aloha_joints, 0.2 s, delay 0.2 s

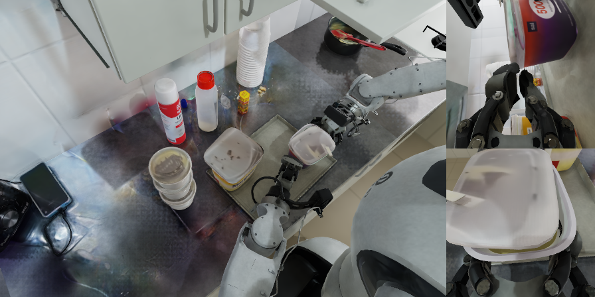R joints 7 -13 -36 -103 -49 -40 -26, 324 -177 48, 9 92 -38, 99 -11 -1, 86. L joints 53 -46 -16 -115 144 5 0, 319 -68 93, 36 -93 -10, 0 11 -99, 0. Camera 169 358 820, 37 -37 -85, -69 -72 1
[0.927, -0.802, -0.277, -2.002, 2.512, 0.092, -0.005, 0.00, 0.115, -0.233, -0.634, -1.803, -0.850, -0.705, -0.449, 0.72]

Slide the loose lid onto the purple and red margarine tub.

[1.028, -0.844, -0.261, -2.081, 2.603, 0.028, -0.273, 0.00, 0.111, -0.443, -0.591, -1.536, -0.779, -0.781, -0.524, 0.67]
